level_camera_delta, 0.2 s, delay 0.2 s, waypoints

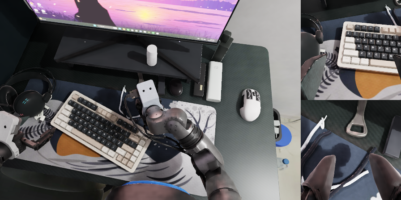R -19 619 250, -26 68 69, 94 0 35, 42. L -304 523 137, 32 60 73, 92 -1 -40, 82. Camera 670, 0 93 37, 100 0 0

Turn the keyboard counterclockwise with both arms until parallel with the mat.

R496497483501489500499 L506515509501502499501
